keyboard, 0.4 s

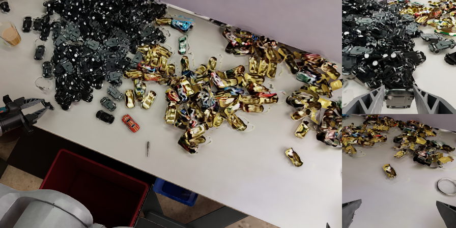R 438 907 -7, -2 58 81, 100 1 1, 78. L -405 1026 359, 65 49 57, 63 6 -77, 30. Camera 1099, 0 95 31, 100 0 0

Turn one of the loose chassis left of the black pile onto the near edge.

L> a12 f20 s14 i2 q2 l6 x5
